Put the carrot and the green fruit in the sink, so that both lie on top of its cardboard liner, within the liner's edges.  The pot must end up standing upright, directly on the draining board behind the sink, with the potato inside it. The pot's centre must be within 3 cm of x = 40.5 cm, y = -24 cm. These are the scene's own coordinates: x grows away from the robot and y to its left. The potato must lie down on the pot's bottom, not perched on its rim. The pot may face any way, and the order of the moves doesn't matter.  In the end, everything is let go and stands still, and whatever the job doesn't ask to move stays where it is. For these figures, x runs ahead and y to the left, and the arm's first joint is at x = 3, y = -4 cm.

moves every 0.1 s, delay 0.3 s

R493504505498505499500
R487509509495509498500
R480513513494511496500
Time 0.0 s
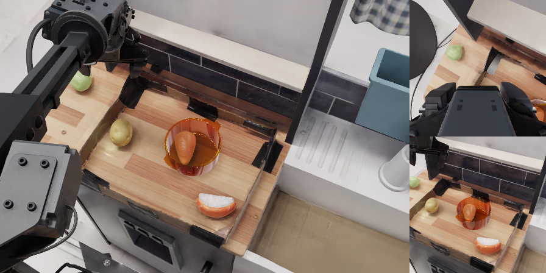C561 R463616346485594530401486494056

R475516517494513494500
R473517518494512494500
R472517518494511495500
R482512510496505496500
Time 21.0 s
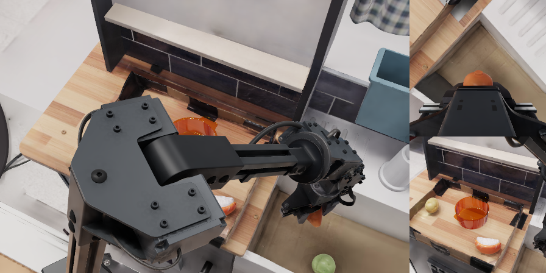C561 R533642302504600501406504466027

R498531498
R498525498
R499516498
R499514498
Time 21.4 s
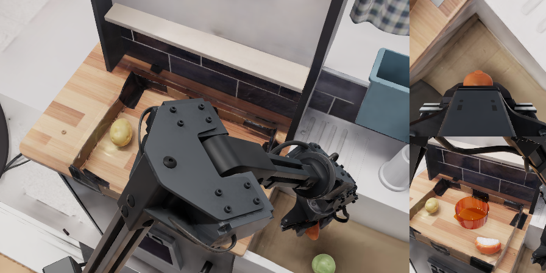C561 R534655301504600501406504467027

R500514499
R500514499
R500512499
R500511499
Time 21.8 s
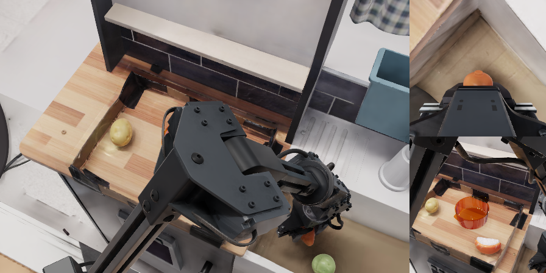C561 R534661301503600501406503467027

R500511499
R500511499
R501510499
R501507499500500501514
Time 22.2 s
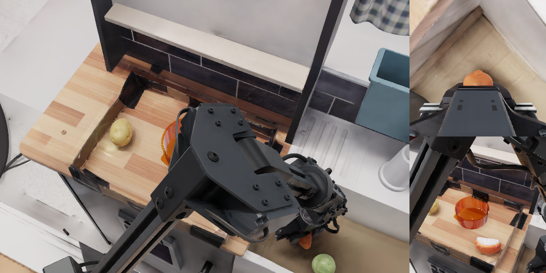C561 R534664301503600501406503467027

R500504499500500501512
R501503499500501501509
R501503499
R500503499
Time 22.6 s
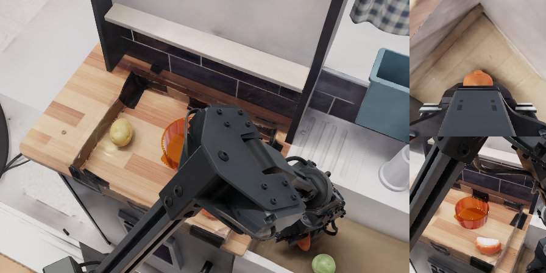C561 R534666301503600501406503466033

R499504499
R500503499
hold
hold
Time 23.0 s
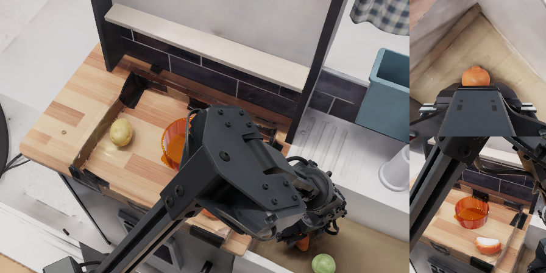C561 R534667301503600501406503466038

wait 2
R498491499
R495483498
R496467499500499501500
R499452500500498500500
R500445502501496498500
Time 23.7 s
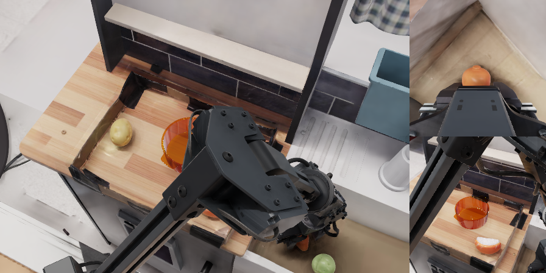C561 R534667301502600501406502467038

R498444503501494499500
R490448507501493499500
R484452511501493498500
R478464515501493498517
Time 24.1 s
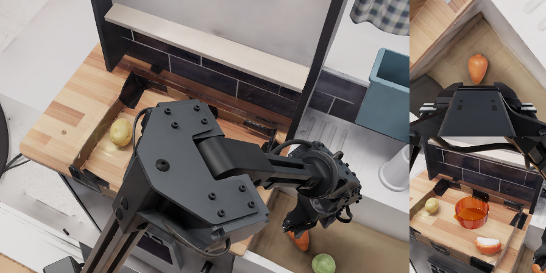C561 R534649300501600500407501462038

R473475518501492499517
R468486517500493500508
R467490518501494500500
R466493518501495500500
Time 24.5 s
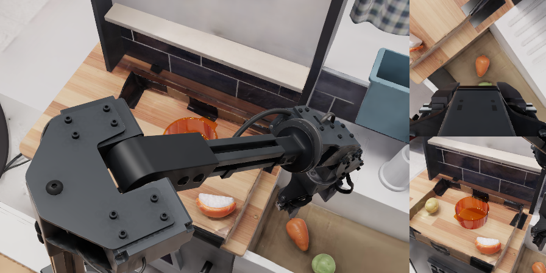C561 R528632304502600501411503454050

R466496518500495500500
R465498518500495500500
R465498518501495500500
R465498517501494500500
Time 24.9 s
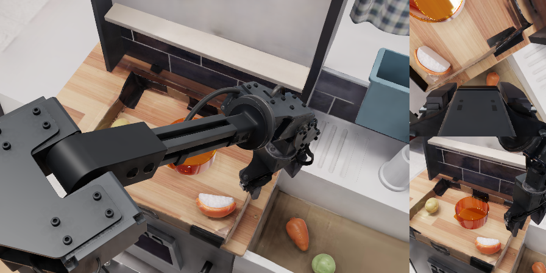C561 R516629310502600501415502447054

R466498517501494500500
R466498518501495500500
R465498517500495500500
R465499517500495500500
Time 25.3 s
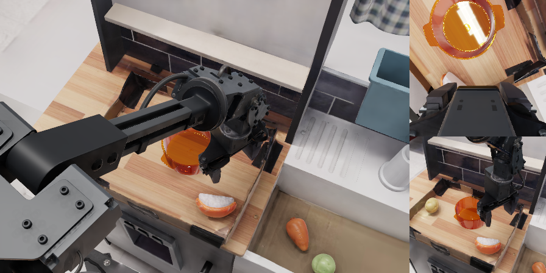C561 R503629316501600500419501442054

R465499516501494500500
R465499515501494500500
R466499515500495500500
R466498516501495500500
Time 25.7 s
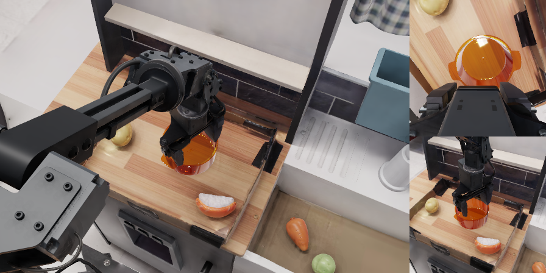C561 R491629323500600500422501437054

R466499516501495500500
R478498510501496500500
R481500509500496500500
R480502510500497500500
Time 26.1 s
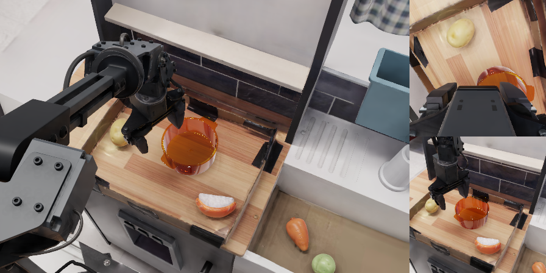C561 R478629328501600501426501433054

R478503510500497500500
R485502506
R490504504499498500500
R491506504
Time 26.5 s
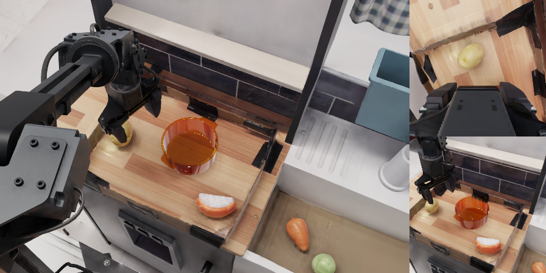C561 R471629332501600502429502429054

R491507504
R492506503
R492505503501499500500
R493505503
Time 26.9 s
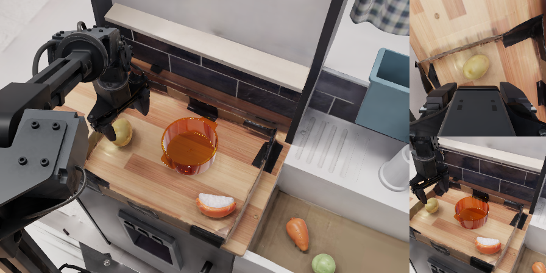C561 R467630334500600500431501428054

R493505503
R493504502
R495502502
R497500501
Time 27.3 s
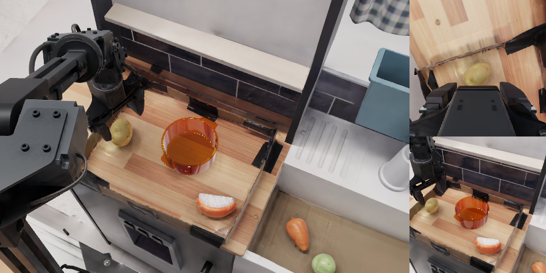C561 R465632335500600501431501427054

R498500501
R498500501
R498500501
R498501500
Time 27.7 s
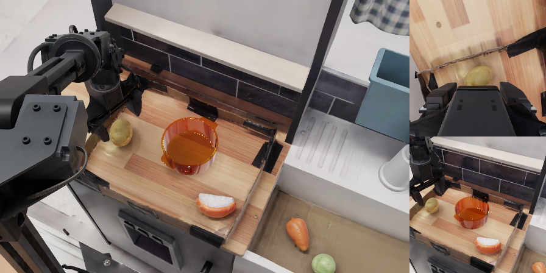C561 R464633335500600501431501427054

hold
hold
hold
hold
R500506498499499500500
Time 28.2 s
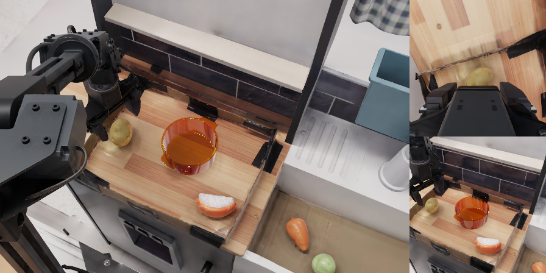C561 R464633336500600501431501427054

R500513496
R500516497
R500516497
R500514497
R500508496
R500507496
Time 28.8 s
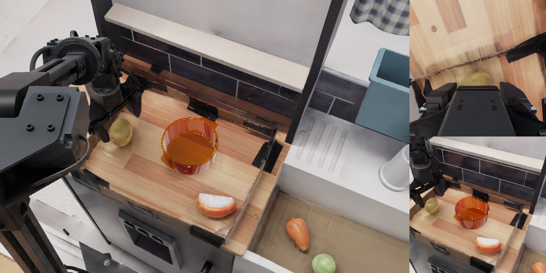C561 R464637337501600503431503427054

R500508498
R500510497
R501510497
R500509497
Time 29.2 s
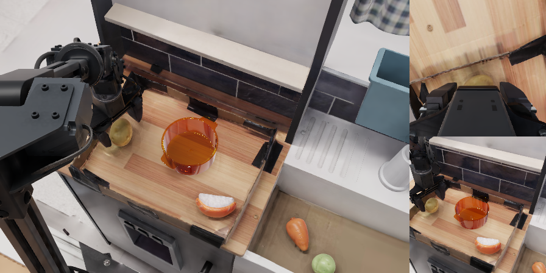C561 R464639337501600503431502427054

R500506497
R500503496499500500460
R500501497499500500460
R501502497499500500460
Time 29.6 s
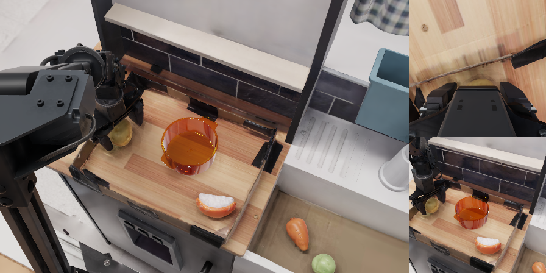C561 R464643337501600503431502427054

R501502497499500500462
R500501497499500500462
R500501498499500500463
R500501498
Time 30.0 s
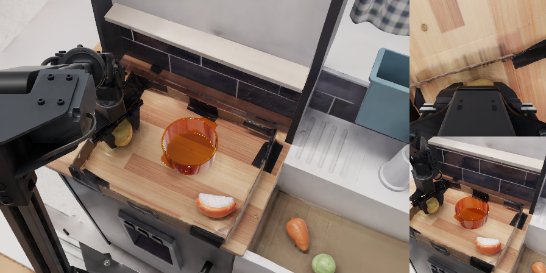C561 R464643337501600503431502427038

R500501498
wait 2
R500492501
R500484504501500500490
R501471504
R501459505503500500490
R503461506504509500490
R505468506504517500490
R511476503503519499490
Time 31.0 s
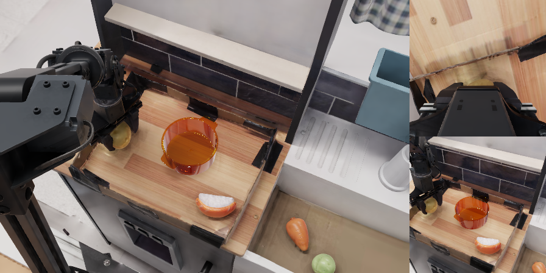C561 R464639334500600498431499427038

R515479502503519499490
R522484499503519499490
R526487498503520499490
R529490496502521499490
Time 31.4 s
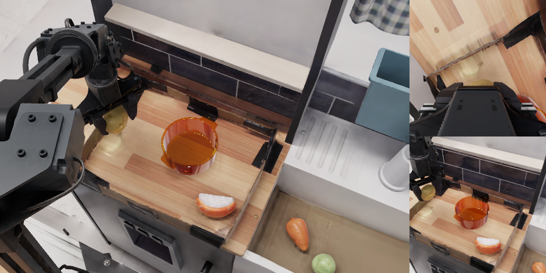C561 R464629334500600498418499443038

R531492494502520499490
R532493494502520499490
R531493494502519499490
R521493496501512499490
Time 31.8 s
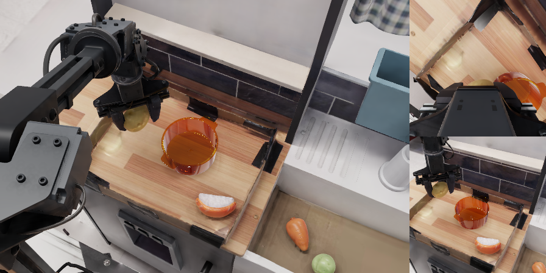C561 R473626333500600499405500468038

R518495497501512499490
R518496497502514498490
R518497497502513498490
R515500499501508498490
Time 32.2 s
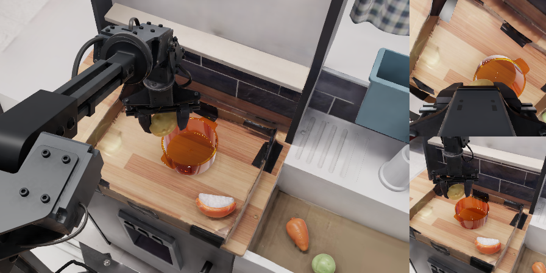C561 R482626330500600499401500490038

R511502500501504499490
R509503500501503499490
R509502501502503499490
R508504500
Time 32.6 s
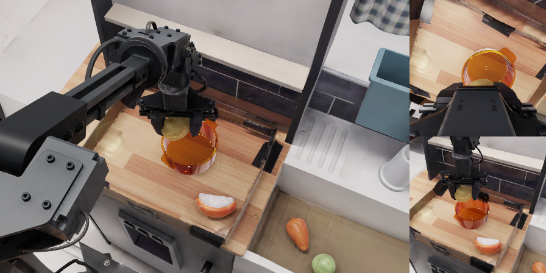C561 R486626329500600498400500503038

R508505499500503499490
R507504499
R505502500
R504500500
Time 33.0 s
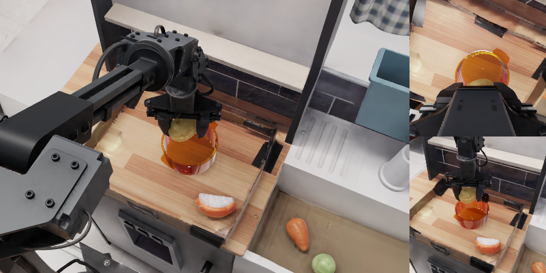C561 R488627329501600500400501507038

R504498501
R504498501
R504499501
R504498501
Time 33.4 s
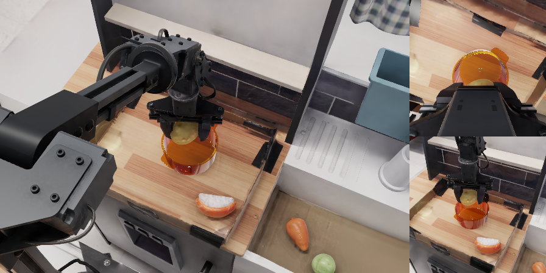C561 R489628329501600500400501508038

R503499501
R502499501
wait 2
R500509501
R500516500501501500490
R499513499
R498511498
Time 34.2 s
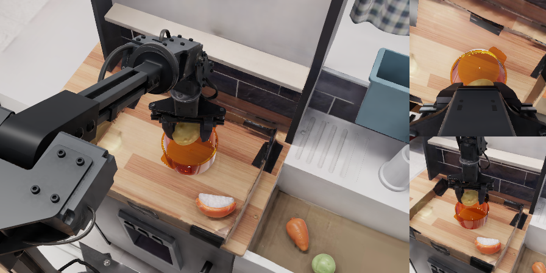C561 R490629329501600500400501508038

R499511499
R499511498
R499510498
R499509498
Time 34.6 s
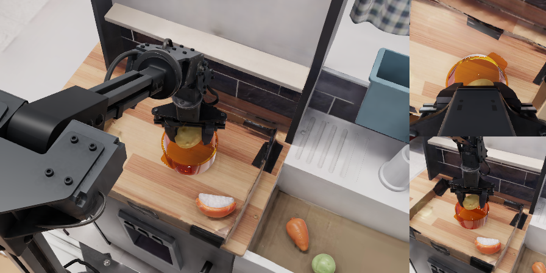C561 R490633330502600502400502509038

R498509498
R499508498
R499507498
R499504499499500500514
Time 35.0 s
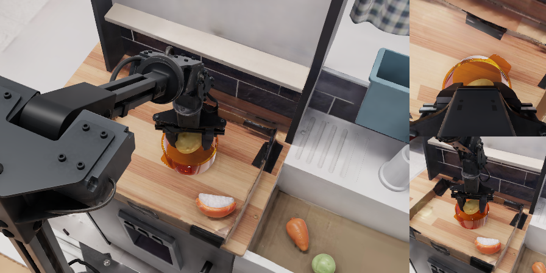C561 R490636329502600501400502509038

R499502499499500500509
R499501499500500500506
hold
hold
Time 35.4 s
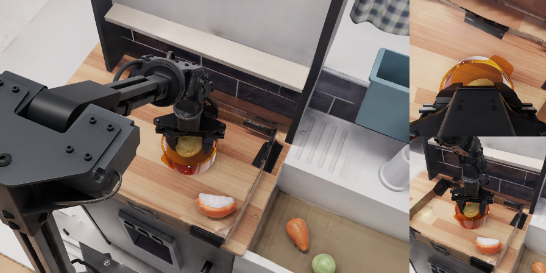C561 R490639329502600501401502510038

hold
hold
hold
hold
